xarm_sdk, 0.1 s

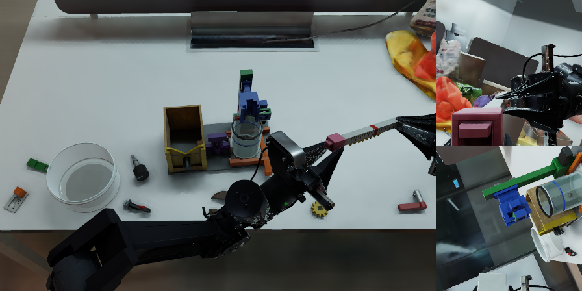R 420 -317 253, 46 86 -23, -40 -3 -92, 14. L 351 -179 264, 60 -74 29, -79 -50 36, 23. Camera -4 -5 852, 51 4 -86, 6 -100 0
right.set_servo_cartesian([420.1, -317.0, 253.4, -104.1, 19.0, -33.0])
right.set_gripper_position(133)
left.set_servo_cartesian([350.7, -179.0, 264.3, 51.5, -62.7, 74.4])
left.set_gripper_position(219)

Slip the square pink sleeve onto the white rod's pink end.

right.set_servo_cartesian([420.1, -317.0, 253.3, -104.1, 19.0, -33.0])
right.set_gripper_position(0)
left.set_servo_cartesian([353.4, -183.0, 264.5, 51.8, -62.4, 74.2])
left.set_gripper_position(0)
